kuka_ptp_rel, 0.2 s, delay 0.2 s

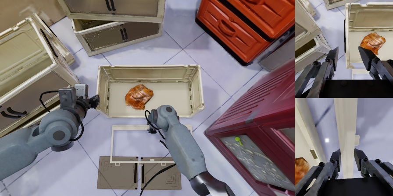R joints -34 81 -15 53 139 17 65, 434 -24 17, -6 25 -97, -99 -10 4, 28. L joints 20 -36 36 -111 -109 22 -66, 515 220 296, 55 6 -84, 10 -99 0, 44. Camera 323 -36 1016, 27 3 -96, 9 -100 0

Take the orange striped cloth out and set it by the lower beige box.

R: PTP_REL {A1 0.07, A2 -0.01, A3 -0.09, A4 0.09, A5 -0.09, A6 0.16, A7 0.12}
R: GRIP(46.5)
L: PTP_REL {A1 -0.06, A2 0.01, A3 0.06, A4 0.00, A5 -0.02, A6 -0.01, A7 0.00}
L: GRIP(44.0)
